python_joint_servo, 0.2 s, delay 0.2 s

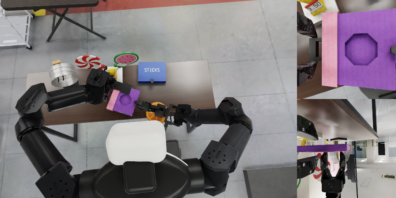R joints -57 -42 116 -88 33 4 -48, 383 16 99, 40 91 -1, 2 0 100, 39. L joints -90 37 -112 -106 4 50 -64, 451 165 104, 5 10 -99, -92 40 0, 52. Camera 38 -32 1269, 30 -2 -95, -11 -99 -1
right.servo_j([-0.991, -0.731, 2.032, -1.533, 0.582, 0.064, -0.833])
right.gripper.move(0.039)
left.servo_j([-1.576, 0.639, -1.962, -1.857, 0.068, 0.872, -1.114])
left.gripper.move(0.052)

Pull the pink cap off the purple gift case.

right.servo_j([-0.991, -0.700, 2.022, -1.517, 0.572, 0.069, -0.820])
right.gripper.move(0.035)
left.gripper.move(0.011)
